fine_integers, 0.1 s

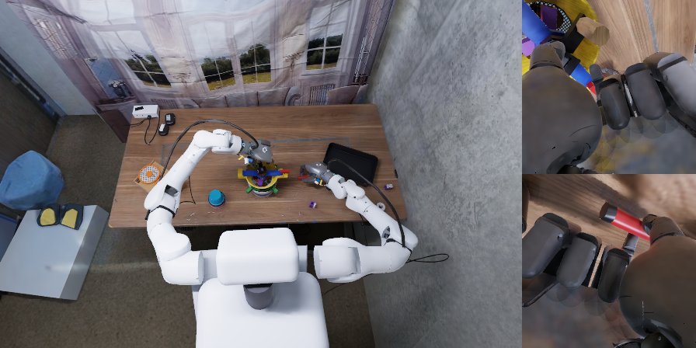R 507 -236 33, 1 29 -96, -100 -3 -2, 13, tips -44 -156 227, -47 -179 230, -17 -148 130, 6 -146 128, 25 -145 122. L 503 -28 210, 40 11 -91, 28 -96 1, 39, tips -80 142 219, -82 192 220, -37 148 124, -17 150 123, 3 155 118. Camera -130 -5 1335, 46 -2 -89, -5 -100 -1
50728,-23610,3280,-20820,20232,2892,1260,-4435,-15648,22729,-4650,-17893,23033,-1732,-14759,12982,622,-14636,12791,2496,-14508,12209,50279,-2807,21004,-29868,-4340,-6450,3932,-8040,14207,21938,-8235,19210,21983,-3658,14821,12445,-1695,15019,12343,271,15479,11800

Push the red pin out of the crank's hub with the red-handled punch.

50841,-24049,2266,-20785,20290,2861,0,-4468,-15595,22751,-4633,-17838,23016,-1733,-14760,12981,623,-14633,12794,2496,-14508,12209,50289,-2809,21032,-29889,-4347,-6428,3808,-8041,14206,21938,-8236,19214,21983,-3657,14820,12447,-1695,15018,12344,271,15479,11800
